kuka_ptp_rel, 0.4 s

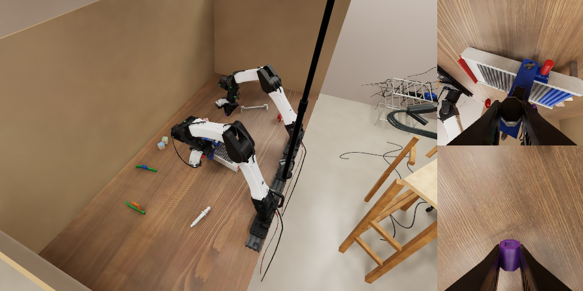R joints -15 134 106 -60 -14 -75, 449 -331 31, 9 22 -97, 86 -51 -3, 21. L joints -9 118 100 -79 32 -98, 353 103 142, -17 -52 -84, 98 -4 -18, 22. Camera -65 832 1046, 31 -62 -72, -90 -44 0

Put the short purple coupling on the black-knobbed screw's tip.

R: PTP_REL {A1 4.07, A2 -3.19, A3 2.75, A4 -4.62, A5 0.76, A6 2.34}
R: GRIP(0.0)
L: PTP_REL {A1 -0.43, A2 -6.34, A3 -8.76, A4 9.56, A5 -1.13, A6 -0.37}
L: GRIP(0.0)
